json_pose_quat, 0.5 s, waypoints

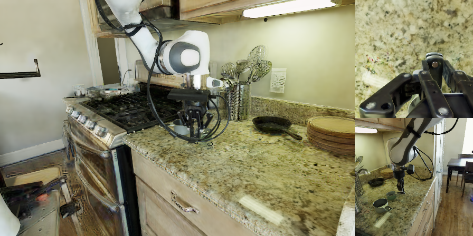R 594 74 51, -4 -3 -100, -57 82 0, 25. Camera 216 -484 341, 46 83 -32, 87 -49 -4
{"arm": {"position": [0.594, 0.074, 0.051], "rotation": [0.021, 0.297, -0.955, 0.007], "gripper": 0.025}}

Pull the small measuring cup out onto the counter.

{"arm": {"position": [0.595, 0.074, 0.091], "gripper": 0.000}}
